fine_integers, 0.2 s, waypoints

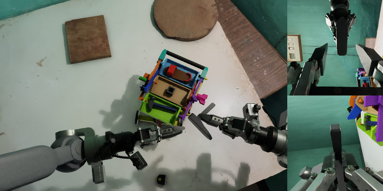R 378 -4 229, 26 96 0, 0 0 -100, 12. L 335 55 232, 26 -97 1, 1 -1 -100, 48. Camera 183 140 922, 33 2 -94, 6 -100 0
37750,-376,22937,-15606,2066,-2142,1183,33462,5512,23232,-2650,20717,-20870,4771

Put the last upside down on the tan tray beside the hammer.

37749,-394,22961,-15601,2069,-2153,0,33879,3754,23116,-3005,20691,-20849,3962
